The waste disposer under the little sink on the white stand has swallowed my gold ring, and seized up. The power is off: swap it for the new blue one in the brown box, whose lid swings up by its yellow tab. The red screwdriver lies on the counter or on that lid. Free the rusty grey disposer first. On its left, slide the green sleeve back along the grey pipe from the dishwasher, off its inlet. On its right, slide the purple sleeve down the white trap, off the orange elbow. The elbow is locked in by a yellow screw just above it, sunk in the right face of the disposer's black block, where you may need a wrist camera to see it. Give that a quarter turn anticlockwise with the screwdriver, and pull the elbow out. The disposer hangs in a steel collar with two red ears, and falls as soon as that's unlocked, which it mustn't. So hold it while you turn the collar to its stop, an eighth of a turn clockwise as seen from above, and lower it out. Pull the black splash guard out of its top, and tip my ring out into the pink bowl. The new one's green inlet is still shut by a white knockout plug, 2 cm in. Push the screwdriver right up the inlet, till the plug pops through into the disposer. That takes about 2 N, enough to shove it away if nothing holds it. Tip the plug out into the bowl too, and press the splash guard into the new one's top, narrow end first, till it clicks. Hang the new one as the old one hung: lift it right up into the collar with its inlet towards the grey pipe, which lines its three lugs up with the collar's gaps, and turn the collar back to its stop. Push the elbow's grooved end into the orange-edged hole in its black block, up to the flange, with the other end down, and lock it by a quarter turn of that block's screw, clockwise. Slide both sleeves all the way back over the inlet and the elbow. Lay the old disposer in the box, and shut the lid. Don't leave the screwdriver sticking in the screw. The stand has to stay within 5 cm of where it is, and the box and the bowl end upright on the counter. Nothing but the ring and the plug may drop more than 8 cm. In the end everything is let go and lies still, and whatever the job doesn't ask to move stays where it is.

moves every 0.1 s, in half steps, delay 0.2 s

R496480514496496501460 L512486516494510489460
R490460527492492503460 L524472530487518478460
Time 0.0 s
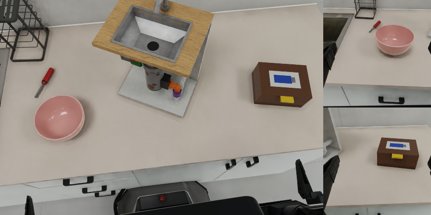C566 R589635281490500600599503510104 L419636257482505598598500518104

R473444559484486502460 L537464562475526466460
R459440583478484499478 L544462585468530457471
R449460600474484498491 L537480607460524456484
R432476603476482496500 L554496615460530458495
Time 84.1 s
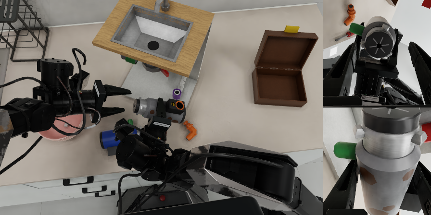C566 R498655322502522598537409519056 L479647320585546526535415539058

L510508499
L510508499
L512508500
L514508498
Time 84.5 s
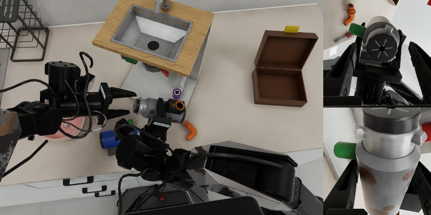C566 R498655322502522598537409519056 L481648320585546526535415539058

L512508500
L506506499
hold
hold
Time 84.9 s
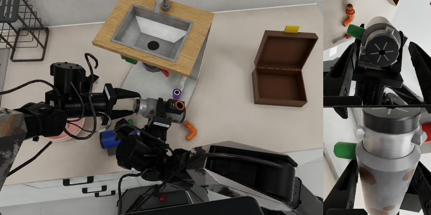C566 R498655322502522598537409519056 L483649320585546526535415539058

hold
L500502500500500498472
L500500500500500498472
L498502500500500500485
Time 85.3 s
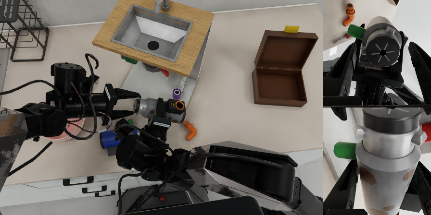C566 R498655322502522598537409519056 L483649320585546526534414538046

L498500500500500500493
L500500500500500500493
L500500500500500500493
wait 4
L484492502
L467482501
R474502510498494498490 L438476507502494500490
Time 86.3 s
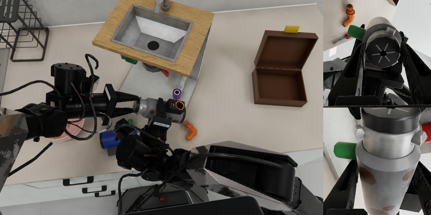C566 R498655322502522598537409520056 L483649320585546525535414538038

R451506519496488497490 L422468511502492500490
R415512528496476497490 L398464531505472509490
R392516531497470495490 L384464550508452515490
R384514533501468496490 L376460546510446516490
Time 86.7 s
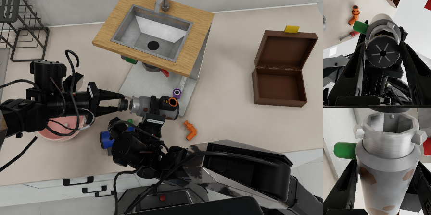C566 R489655325493523597532409524056 L468646322581549532534416542038

R384510531503466494490 L373460536508448513490
R384504531507462495490 L371470527506448515490
R382496529513460494490 L368480521506448515490
R383488527521458495490 L371506513500454516490
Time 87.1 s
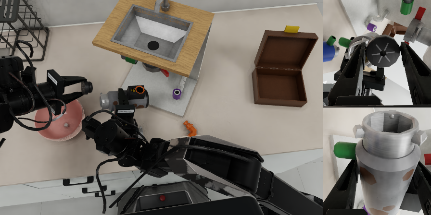C566 R466656331470523592520407530056 L443640330558555560527417550038

R383482523527456496490 L371526511494458515490
R411484517527464498490 L382554505488466514490
R435486513522474499490 L391576502482472513490
R467494505512486500490 L402594494478478511490
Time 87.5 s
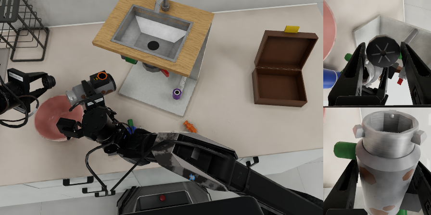C566 R444651335445510583508402517056 L419644333531562572520422559038

R488498502504494503490 L409600489478482511490
R494500499 L412602481476484509490
R496496499 L415602473475484508490
R496496499 L431584474479488505490
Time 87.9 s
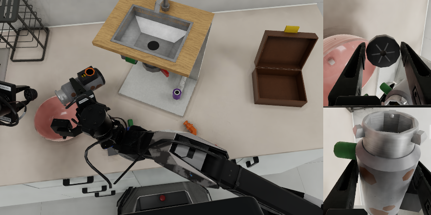C566 R440651336440507580506401513056 L400663330517575564517433573038

R496496499 L447564478485490504490
L469532489493494503490
L488508498
L498496502
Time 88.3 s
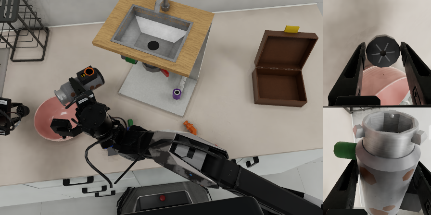C566 R440651336440506579507401513056 L390677326511582556513443581038

L498496502
L497496504
L500496502
hold
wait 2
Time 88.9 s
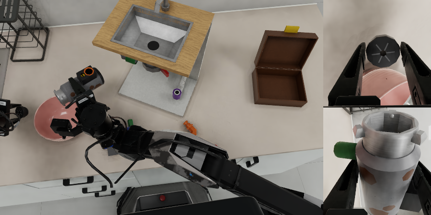C566 R440651336439506579507401513056 L390677326510582556514443581038

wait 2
R494494501513492484490
R490488502525484469490
R489488504527486466490
R491488505529488466490
